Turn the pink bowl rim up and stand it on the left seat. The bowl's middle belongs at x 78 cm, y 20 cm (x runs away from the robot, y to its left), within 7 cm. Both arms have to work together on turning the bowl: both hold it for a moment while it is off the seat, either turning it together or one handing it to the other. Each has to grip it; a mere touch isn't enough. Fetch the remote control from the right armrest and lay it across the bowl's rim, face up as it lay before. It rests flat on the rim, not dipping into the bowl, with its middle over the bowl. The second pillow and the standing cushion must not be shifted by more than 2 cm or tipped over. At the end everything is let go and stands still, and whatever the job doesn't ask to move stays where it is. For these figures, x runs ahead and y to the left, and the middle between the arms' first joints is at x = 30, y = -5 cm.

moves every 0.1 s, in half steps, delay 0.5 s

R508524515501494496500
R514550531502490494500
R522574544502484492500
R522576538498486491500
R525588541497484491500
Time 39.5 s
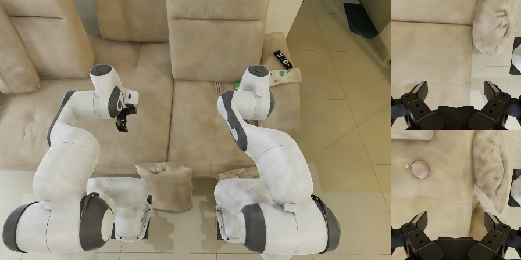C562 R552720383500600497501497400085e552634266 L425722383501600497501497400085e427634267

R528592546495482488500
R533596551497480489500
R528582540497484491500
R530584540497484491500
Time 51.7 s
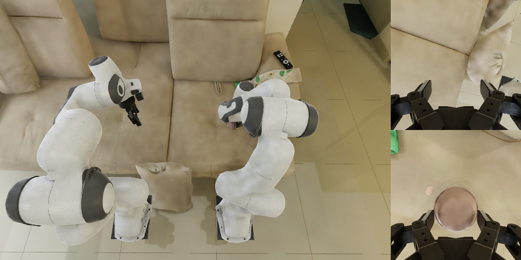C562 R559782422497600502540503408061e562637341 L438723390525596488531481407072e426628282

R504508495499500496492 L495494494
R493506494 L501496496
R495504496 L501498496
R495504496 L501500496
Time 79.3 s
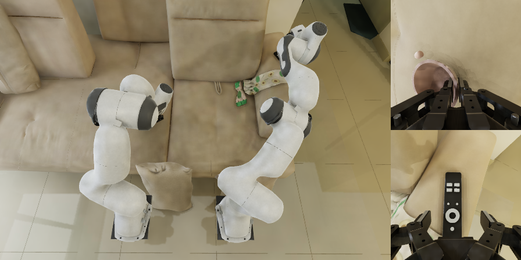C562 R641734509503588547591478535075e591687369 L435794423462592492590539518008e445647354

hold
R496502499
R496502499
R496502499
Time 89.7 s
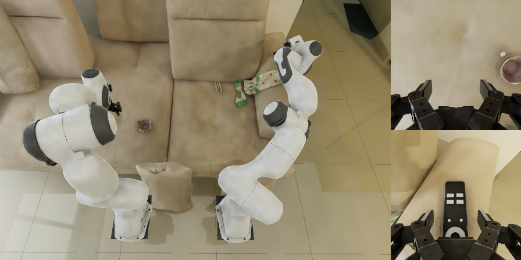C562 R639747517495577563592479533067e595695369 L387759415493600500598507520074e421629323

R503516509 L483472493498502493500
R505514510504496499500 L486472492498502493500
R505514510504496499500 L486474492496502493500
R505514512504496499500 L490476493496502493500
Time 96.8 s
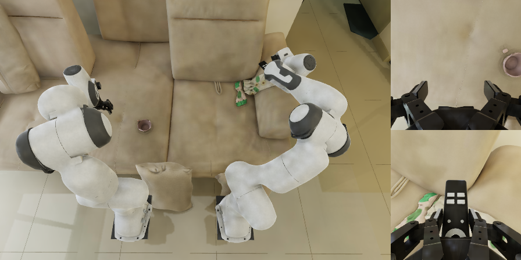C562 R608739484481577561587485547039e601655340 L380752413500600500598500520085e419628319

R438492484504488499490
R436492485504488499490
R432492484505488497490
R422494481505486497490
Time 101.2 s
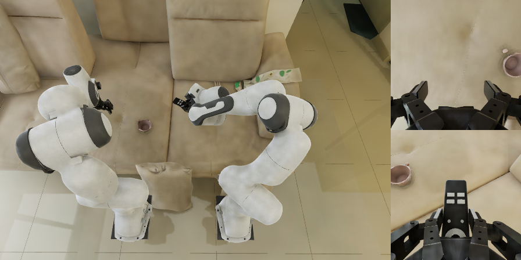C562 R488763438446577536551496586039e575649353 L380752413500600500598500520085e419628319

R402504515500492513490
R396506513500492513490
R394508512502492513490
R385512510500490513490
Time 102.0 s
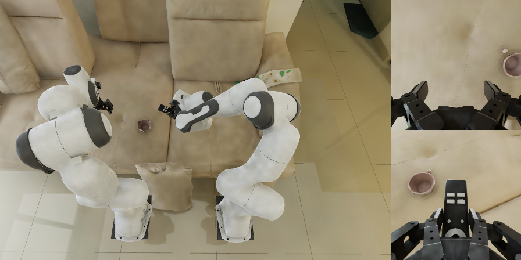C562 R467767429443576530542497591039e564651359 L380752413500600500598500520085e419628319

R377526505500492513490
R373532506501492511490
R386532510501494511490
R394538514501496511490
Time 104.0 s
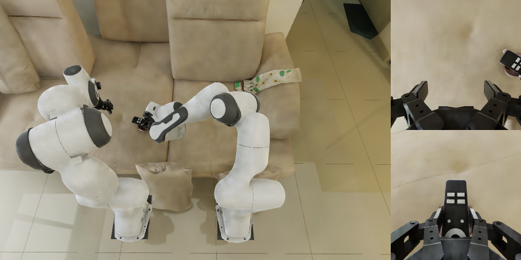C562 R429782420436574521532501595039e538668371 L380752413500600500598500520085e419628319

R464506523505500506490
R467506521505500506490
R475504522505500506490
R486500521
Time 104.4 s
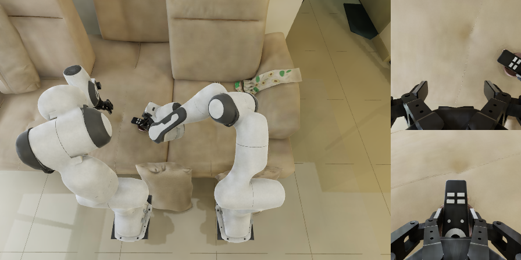C562 R428784420436574521532501595039e537669371 L380752413500600500598500520085e419628319

R495496517
R501492511
R503490503
R505492497
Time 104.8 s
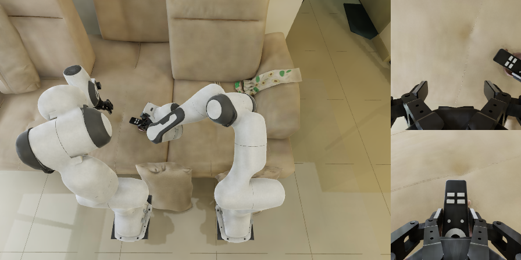C562 R425785420435573521532501595039e535671372 L380752413500600500598500520085e419628319

R506492495
R506494493
R506494493
R506494493
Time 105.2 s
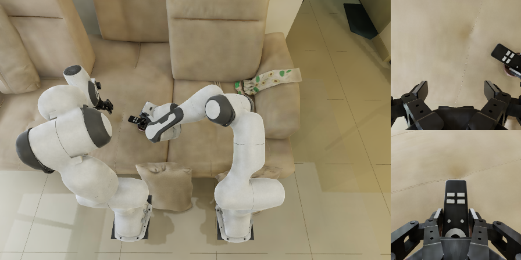C562 R423785423434571523532500595039e534674373 L380752413500600500598500520085e419628319

R506494493
R506494493
R506496493
R506498493
R506498495
R503498497
hold
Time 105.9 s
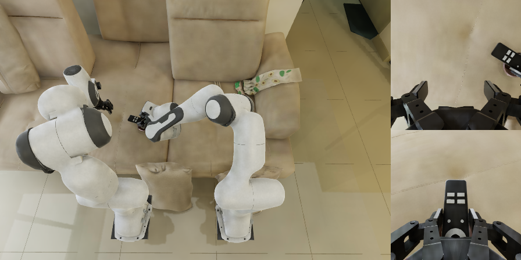C562 R423785424434571523532500595039e535674373 L380752413500600500598500520085e419628319

hold
hold
hold
hold
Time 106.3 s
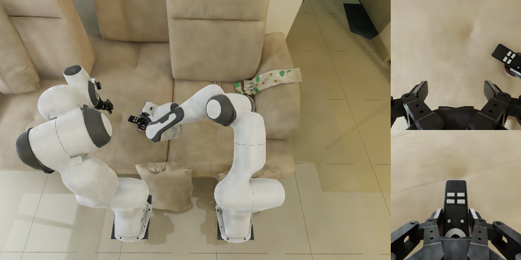C562 R424785423434571522532500595039e535674373 L380752413500600500598500520085e419628319

hold
R502508499
R507512496
R507512496
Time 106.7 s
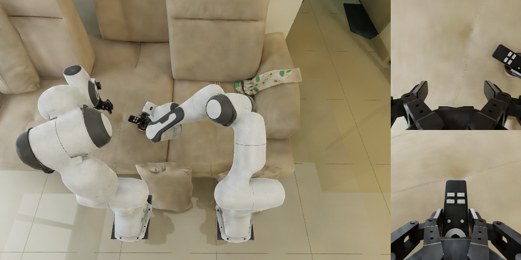C562 R424784423434571522532500595039e535673373 L380752413500600500598500520085e419628319

R507514496
R509514497
R507512498
R504514499
R500516500
R498518501
R495520503
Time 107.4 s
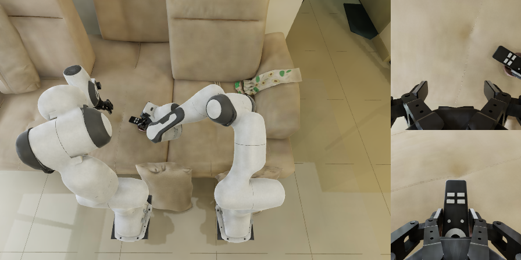C562 R425785422434572522532500595039e536673373 L380752413500600500598500520085e419628319

R494522505
R493524504
R491528503
R489530503
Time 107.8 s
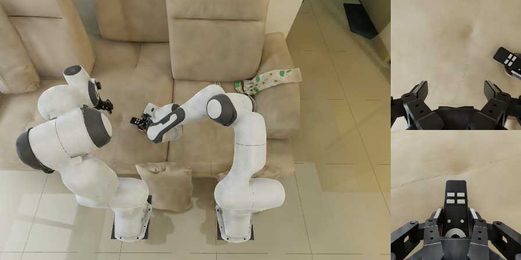C562 R426787421435573521532501595039e536673373 L380752413500600500598500520085e419628319

R487534502
R487538502
R500500500500500500490
hold
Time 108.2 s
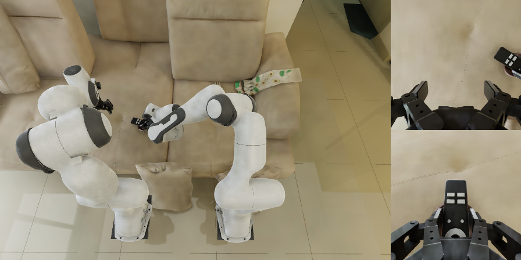C562 R427787421435573521532501595039e536673373 L380752413500600500598500520085e419628319

hold
hold
R500502500500500500523
R500502500500500500523
R500502500500500500523
R500502500500500500516
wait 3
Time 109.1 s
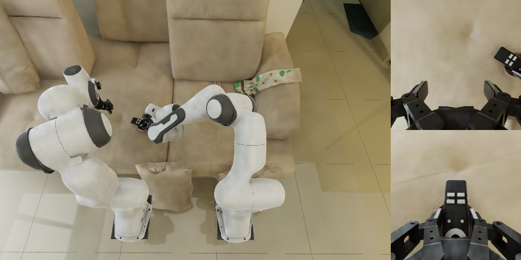C562 R427787421435573522532500595043e536673373 L380752413500600500598500520085e419628319

hold
hold
hold
hold
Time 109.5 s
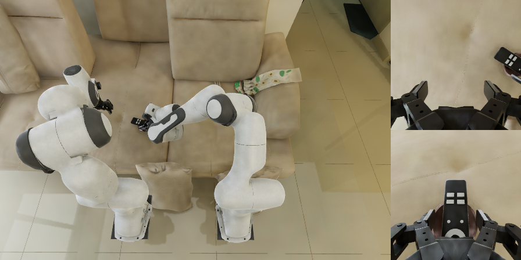C562 R427787421435573522532500595062e537672373 L380752413500600500598500520085e419628319

hold
R519466493
R535430487
R558394480500500500511
R575368472500500500511
R590358464499500498521
R598358458497500497512
R575402464497500495510
R550444471
R523480480
R500496485
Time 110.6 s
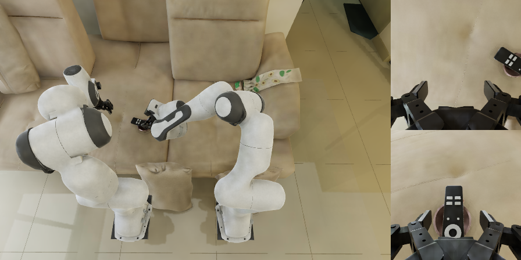C562 R433775421434572522532500595074e544664369 L380752413500600500598500520085e419628319

R491496489
R491494495
R490492499
R492492500
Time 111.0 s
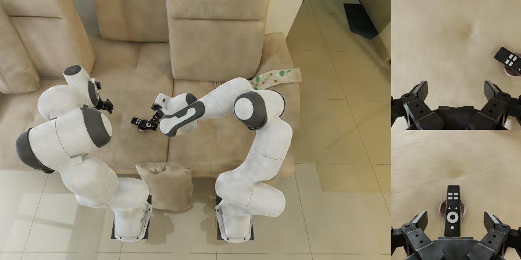C562 R444760417435573522532499595085e556651360 L380752413500600500598500520085e419628319

R495494503
R497496503
R499498504
R499498504
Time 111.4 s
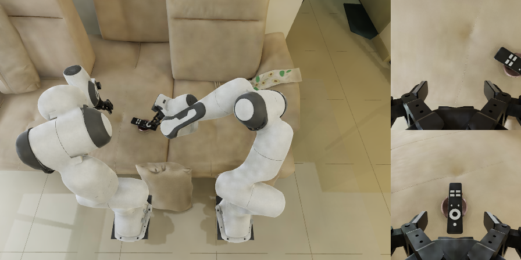C562 R444760416436574521532500595085e556650359 L380752413500600500598500520085e419628319

R499498504
R499498504
R499498504
R499498504
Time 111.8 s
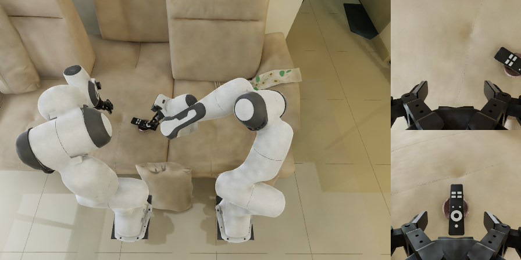C562 R444760415435573521532501595085e556650359 L380752413500600500598500520085e419628319

hold
hold
hold
hold
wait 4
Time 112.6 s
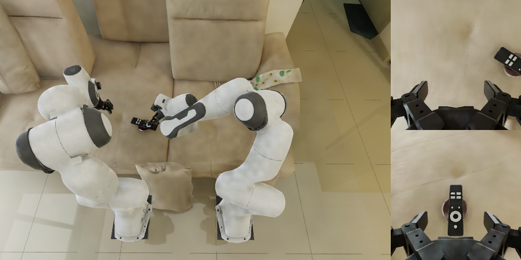C562 R443759416435573522532500595085e556650359 L380752413500600500598500520085e419628319

hold
hold
hold
hold
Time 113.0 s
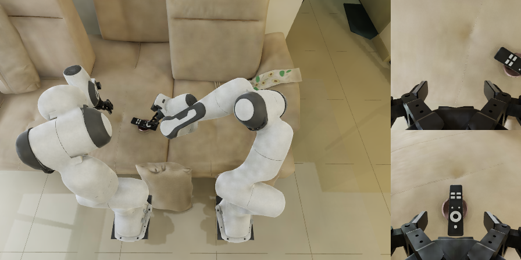C562 R443759416435573522532500595085e556650359 L380752413500600500598500520085e419628319

hold
hold
hold
hold
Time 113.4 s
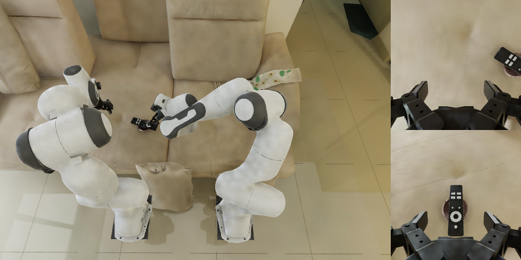C562 R443759416435573522532500595085e556650359 L380752413500600500598500520085e419628319

done
